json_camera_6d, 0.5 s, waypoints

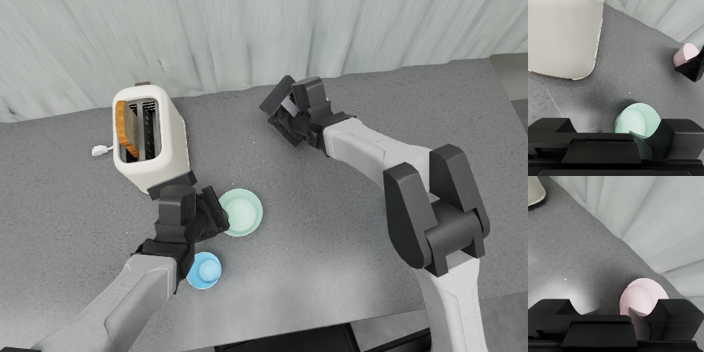R 87 -133 783, -30 -30 90, 65 -76 -4, 50. L -113 104 690, 13 -28 95, 92 -34 -22, 51. Camera 732, 0 -32 -95
{"right": {"position": [0.087, -0.133, 0.783], "rotation": [-0.702, -0.571, -0.427, 0.646, -0.763, -0.042], "gripper": 0.050}, "left": {"position": [-0.113, 0.104, 0.690], "rotation": [-0.382, -0.899, -0.212, 0.915, -0.336, -0.222], "gripper": 0.051}}

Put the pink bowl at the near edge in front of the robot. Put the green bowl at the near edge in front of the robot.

{"right": {"position": [0.086, -0.146, 0.784], "rotation": [-0.690, -0.552, -0.468, 0.648, -0.760, -0.059], "gripper": 0.052}, "left": {"position": [-0.111, 0.103, 0.703], "rotation": [-0.391, -0.895, -0.215, 0.912, -0.345, -0.222], "gripper": 0.052}}
